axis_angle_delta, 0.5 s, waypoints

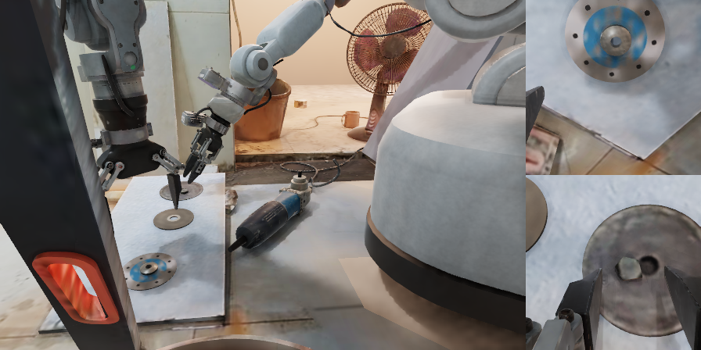R 468 124 107, 35 42 -84, 84 -54 7, 40. L 332 368 137, -6 -3 -100, -29 -96 4, 101. Camera -50 672 379, 47 -81 -34, -87 -50 0

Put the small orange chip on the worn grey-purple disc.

right position: 1.6 -16.0 -0.5; rotation: 0.17 0.15 0.97 17.3; gripper: 4.0
left position: 0.0 0.0 0.0; gripper: 10.1
